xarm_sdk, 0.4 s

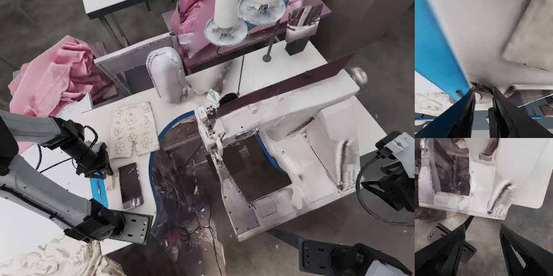R 202 -334 250, 22 21 -95, 64 -77 -2, 60. L 152 456 14, -33 -19 -92, 48 -88 0, 31. Camera 92 13 712, 33 11 -94, 13 -99 -7
right.set_servo_cartesian([201.5, -333.9, 250.1, -178.9, -17.5, 39.3])
right.set_gripper_position(519)
left.set_servo_cartesian([151.9, 456.2, 14.2, 179.8, 22.6, 28.8])
left.set_gripper_position(271)

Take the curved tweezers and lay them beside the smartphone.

right.set_servo_cartesian([201.7, -334.0, 250.3, -178.9, -17.6, 39.2])
right.set_gripper_position(530)
left.set_servo_cartesian([142.7, 446.5, 29.5, 180.3, 26.1, 32.3])
left.set_gripper_position(404)
